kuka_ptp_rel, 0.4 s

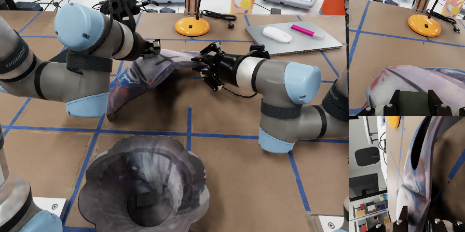R joints 99 -45 134 -245 -57 84, 507 -15 87, 67 66 -34, -33 -15 -93, 22. L joints -99 -115 -139 35 82 -14, 532 126 104, 76 -23 -61, -10 -96 25, 38. Camera -68 11 481, 68 5 -73, 6 -100 -1

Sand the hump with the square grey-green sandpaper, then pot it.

R: PTP_REL {A1 -0.04, A2 0.02, A3 0.16, A4 0.26, A5 0.04, A6 -0.11}
R: GRIP(0.3)
L: PTP_REL {A1 -2.60, A2 1.71, A3 3.19, A4 -8.07, A5 3.99, A6 -0.16}
L: GRIP(0.3)
